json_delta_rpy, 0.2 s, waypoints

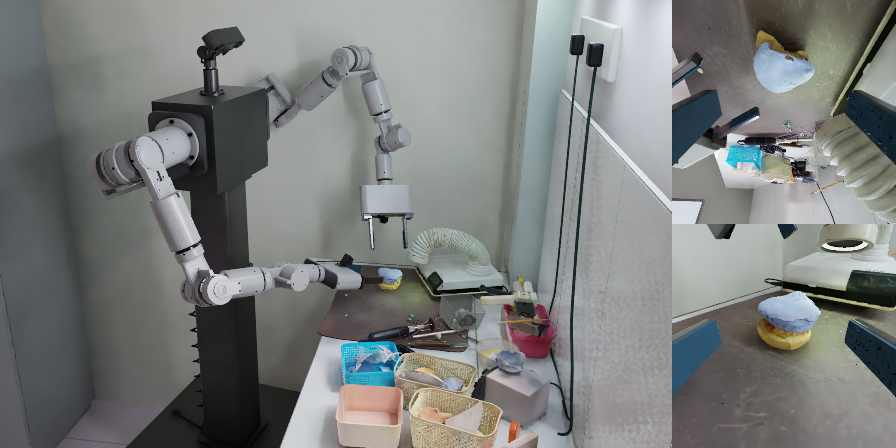R 408 129 62, 53 81 -27, 84 -55 0, 94. L 445 223 126, 22 -47 -86, 87 49 -4, 93. Camera 942 -1615 884, -32 88 -34, 94 34 0

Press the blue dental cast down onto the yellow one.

{"done": true}
